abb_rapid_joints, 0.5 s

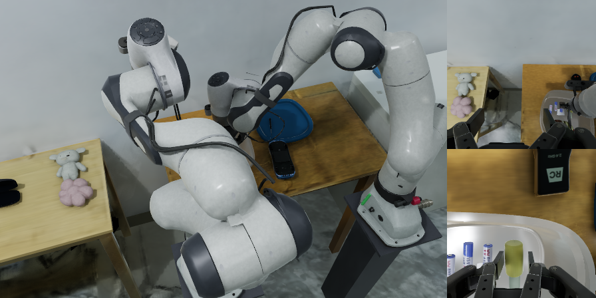R joints 33 33 14 -117 -19 141 65, 392 105 22, -1 -13 -99, -6 -99 13, 39. L joints 5 -65 6 -162 1 126 7, 354 361 413, 50 0 -87, 2 -100 1, 87. Camera -513 416 1164, 61 -19 -77, -30 -95 0
T_ROB_R: MoveAbsJ [33.1,32.7,14.4,-116.6,-19.4,140.5,64.9], vmax, fine, tool0;
T_ROB_R: g_MoveTo 39.1;
T_ROB_L: MoveAbsJ [4.9,-64.5,5.5,-161.6,1.1,126.4,6.9], vmax, fine, tool0;
T_ROB_L: g_MoveTo 87.1;

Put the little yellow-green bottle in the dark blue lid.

T_ROB_R: MoveAbsJ [33.8,33.5,13.9,-116.1,-19.3,140.8,65.4], vmax, fine, tool0;
T_ROB_R: g_MoveTo 0.0;
T_ROB_L: g_MoveTo 87.8;
